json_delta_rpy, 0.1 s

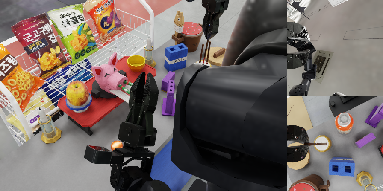R 327 -406 181, -1 -2 -100, 90 -45 0, 6. L 278 49 308, 31 -65 70, -88 7 46, 24. Camera -13 426 726, 44 -55 -71, -78 -62 0

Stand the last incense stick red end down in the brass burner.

{"right": {"position": {"x": -0.2, "y": 0.0, "z": -2.1}, "grip": 0.00}}
